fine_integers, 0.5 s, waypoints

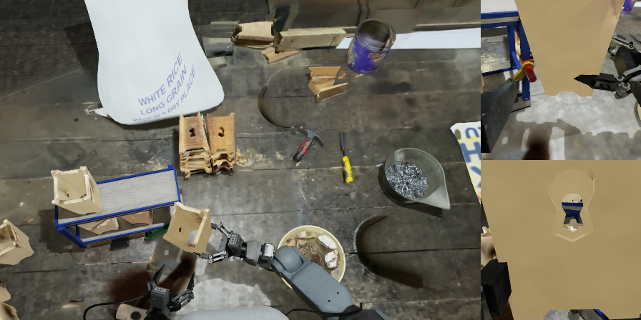R 388 109 269, 29 95 7, 96 -29 0, 85. L 283 152 322, 88 -32 -35, -30 -95 11, 91. Camera 68 -4 1494, 43 -3 -90, -5 -100 1
38838,10866,26948,-13687,-10082,-14627,8527,28337,15232,32237,23695,-2674,16124,9079

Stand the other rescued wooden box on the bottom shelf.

38869,10909,27069,-13670,-10076,-14650,6080,31573,14194,30850,23641,-2528,15969,10075
